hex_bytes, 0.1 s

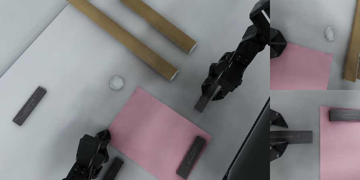R 239 795 232, -21 93 -31, -83 1 56, 30. L -93 826 101, 26 69 67, 93 0 -36, 0. Camera 844, 0 96 29, 100 0 0

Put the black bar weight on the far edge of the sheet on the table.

7E77FF841800800800D5D800800800800800800FFF
